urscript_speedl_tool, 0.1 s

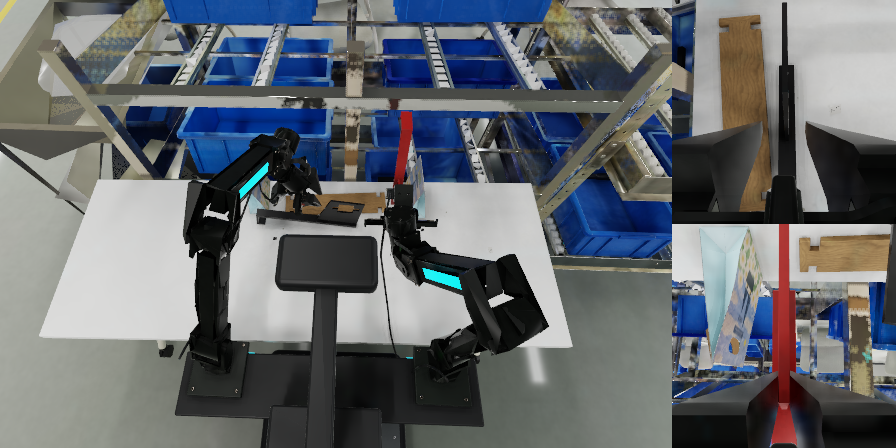R 148 832 484, 7 49 87, -100 3 6, 5. L -59 861 530, 51 86 0, -6 4 -100, 35. Camera 1004, -1 89 46, 100 1 0

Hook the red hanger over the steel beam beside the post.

speedl(in_tool([0.000, 0.000, 0.000, -0.02, 0.00, 0.01]), a=5) # right
rq_move(255) # right
speedl(in_tool([-0.006, 0.005, 0.006, -0.04, -0.01, -0.02]), a=5) # left
rq_move(152) # left
